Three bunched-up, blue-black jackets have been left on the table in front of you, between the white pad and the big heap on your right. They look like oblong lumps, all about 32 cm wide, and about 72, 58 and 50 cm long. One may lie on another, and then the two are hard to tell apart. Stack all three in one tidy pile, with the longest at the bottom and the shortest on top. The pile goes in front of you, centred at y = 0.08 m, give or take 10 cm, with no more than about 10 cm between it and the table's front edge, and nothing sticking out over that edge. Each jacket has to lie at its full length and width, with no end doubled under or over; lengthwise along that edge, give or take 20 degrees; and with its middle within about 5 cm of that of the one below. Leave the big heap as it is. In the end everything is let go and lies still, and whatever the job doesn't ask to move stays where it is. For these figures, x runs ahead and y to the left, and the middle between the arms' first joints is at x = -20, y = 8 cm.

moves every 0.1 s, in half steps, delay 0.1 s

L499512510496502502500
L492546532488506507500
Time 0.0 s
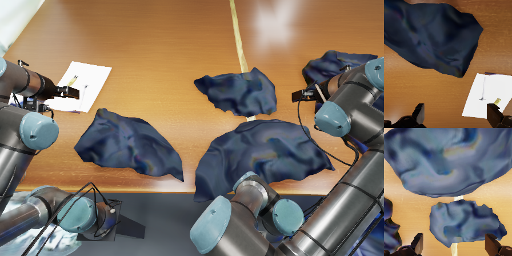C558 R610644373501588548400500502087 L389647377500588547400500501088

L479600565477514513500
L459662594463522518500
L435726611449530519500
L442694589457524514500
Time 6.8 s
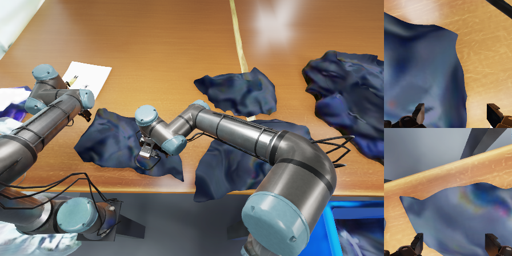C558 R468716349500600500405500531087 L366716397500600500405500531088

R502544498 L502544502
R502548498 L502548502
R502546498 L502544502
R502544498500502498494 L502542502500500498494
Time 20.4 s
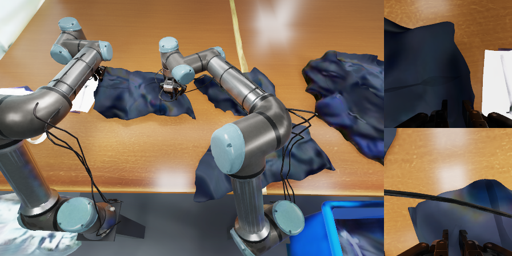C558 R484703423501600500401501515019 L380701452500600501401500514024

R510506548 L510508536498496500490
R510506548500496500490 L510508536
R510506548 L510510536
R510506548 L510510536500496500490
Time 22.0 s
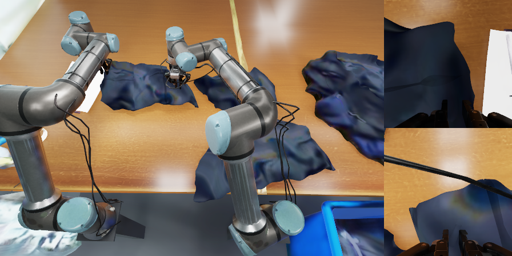C558 R489706444501600500401501510019 L384704469500600500400500510024

R512516539 L509520528500496500490
R512518541 L509522530
R512520541500496500490 L509524530500496502490
R512520543 L510524532
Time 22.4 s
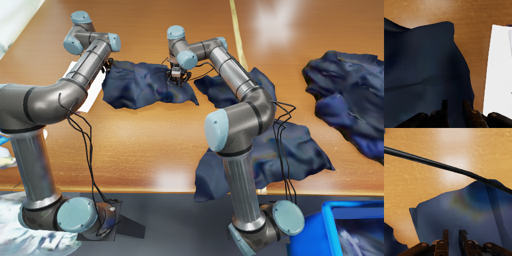C558 R490708449500600500400500509019 L384707472500600501400500508024

R512520543500496500490 L510524532498496502490
R510520542 L509522530
R509526528500496498490 L507528518
R509532516 L504536506498496500490
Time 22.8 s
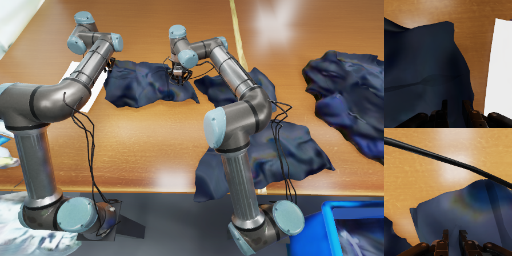C558 R491710454500600500400500507019 L385709476500600501400500507024

R506538504 L504542498
R508542498 L504548492
R508548494 L503552488
R508550492 L503552486
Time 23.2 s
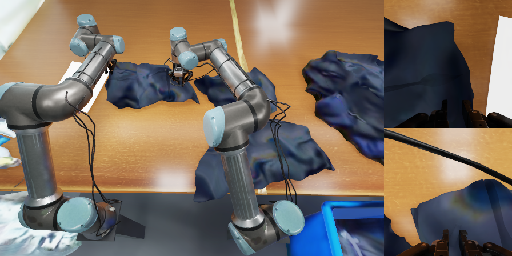C558 R492715455501600500400501507019 L386714476500600500400500506024

R507548490500498500490 L501552484
R507546490 L501550484
R505534490 L501538488
R503528490 L501534488
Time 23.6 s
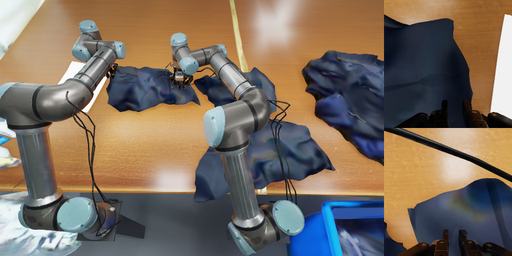C558 R493721454501600500400501506019 L386720474500600500400500505025

R501526488 L501530488
R501528488 L503530486
R501528488 L503530486
R501526488 L503528486
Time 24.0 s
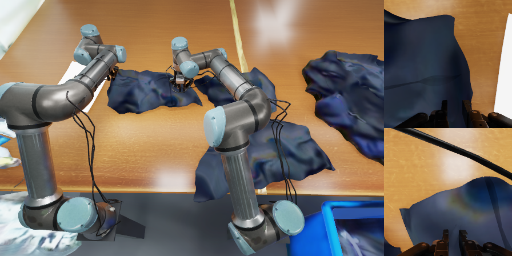C558 R493725453501600500400501506019 L385724473500600500400500505025

R501524488 L501526486
R499520488 L501524488
R499520488 L501522488
R499518488 L501522490
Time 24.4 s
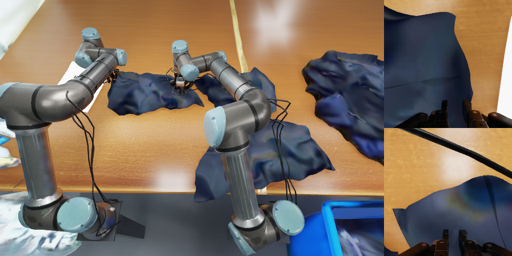C558 R493728452501600500400501506019 L385727471500600500400500505025

R499516488 L501520490
R501516488 L502518492
R501516488 L502516492
R501516488 L502516492
